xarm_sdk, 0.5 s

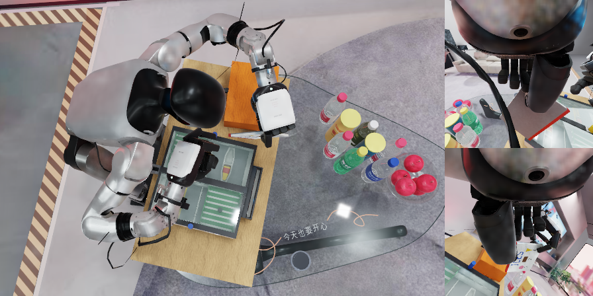R 168 -39 439, 56 45 -70, -18 89 42, 45, tips 7 80 205, -10 178 199, -14 78 131, -32 79 122, -51 87 115. L 300 23 456, -34 -18 -92, -33 94 -6, 9, tips -58 -106 196, -69 -156 185, -50 -79 119, -66 -79 108, -83 -83 96. Camera 234 -315 1457, -4 27 -96, 99 16 0
right.set_servo_cartesian([168.5, -38.9, 438.5, 148.9, 35.3, 172.4])
right.set_gripper_position(365)
right.move_thumb(6.8, 79.5, 205.0)
right.move_index(-10.0, 178.2, 199.3)
right.move_middle(-14.3, 78.3, 130.8)
right.move_ring(-31.7, 79.5, 121.7)
right.move_little(-51.5, 87.2, 115.3)
left.set_servo_cartesian([299.6, 22.9, 455.8, -176.1, -22.4, -162.3])
left.set_gripper_position(77)
left.move_thumb(-58.0, -105.8, 196.4)
left.move_index(-69.0, -155.9, 184.5)
left.move_middle(-49.6, -79.1, 118.9)
left.move_ring(-65.6, -78.5, 108.0)
left.move_little(-83.3, -83.5, 95.8)

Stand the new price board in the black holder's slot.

right.set_servo_cartesian([182.2, 1.1, 455.1, 144.0, 45.0, 176.2])
right.set_gripper_position(411)
right.move_thumb(6.9, 78.7, 204.7)
right.move_little(-51.5, 87.2, 115.2)
left.set_servo_cartesian([299.8, 23.2, 455.8, -176.1, -22.4, -162.3])
left.set_gripper_position(0)
left.move_index(-68.9, -155.8, 184.5)
